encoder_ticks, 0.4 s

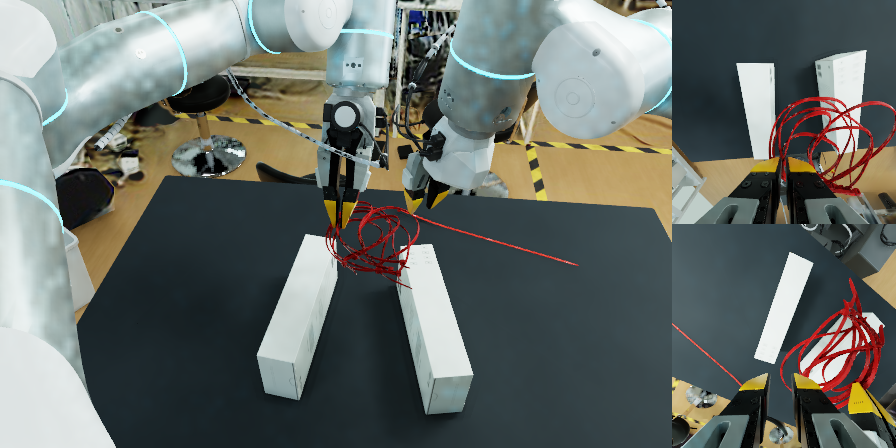R joints -107 55 9 102 -77 10 -73, 797 -24 267, 9 10 -99, -54 84 3, 25. L joints 108 31 -7 61 62 -23 -115, 762 103 249, -51 1 -86, -6 -100 2, 4. Camera 164 22 792, 73 11 -67, 14 -99 0
836,2676,2147,3204,1173,2166,1221,25,3275,2404,1970,2739,2756,1786,736,4

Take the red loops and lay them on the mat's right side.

837,2669,2140,3201,1166,2176,1226,25,3280,2407,1960,2740,2759,1781,733,0
